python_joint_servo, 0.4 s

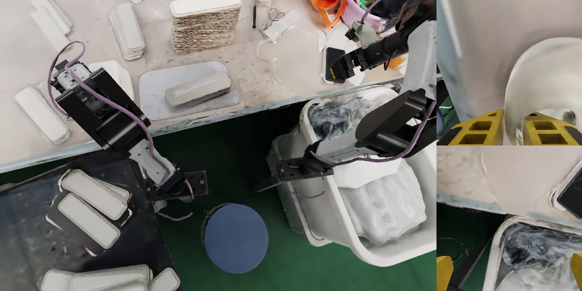R joints -32 83 85 -80 -16 -51, 261 -342 229, 31 12 -94, 34 -94 0, 93. L joints 37 106 69 -55 0 -57, 256 419 43, -2 -2 -100, 100 6 -2, 13. Camera -100 159 769, 28 -12 -95, -15 -99 8
right.servo_j([-0.562, 1.455, 1.485, -1.393, -0.271, -0.883])
right.gripper.move(0.093)
left.servo_j([0.638, 1.848, 1.206, -0.955, -0.001, -0.997])
left.gripper.move(0.013)

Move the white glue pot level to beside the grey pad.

right.gripper.move(0.094)
left.servo_j([0.658, 1.873, 1.204, -0.903, 0.011, -0.976])
left.gripper.move(0.028)
